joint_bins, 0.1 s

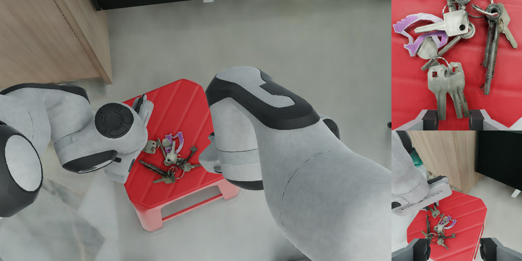R joints 56 12 -22 -145 119 163 -74, 399 -35 249, 32 44 -84, 64 -75 -15, 48. L joints 20 53 -17 -126 84 168 88, 429 169 32, 2 -2 -100, -89 45 -2, 28. Camera 210 48 1157, 20 -3 -98, -13 -99 0

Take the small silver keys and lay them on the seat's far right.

129 136 128 133 135 121 118 162 131 124 123 126 121 125 134 69
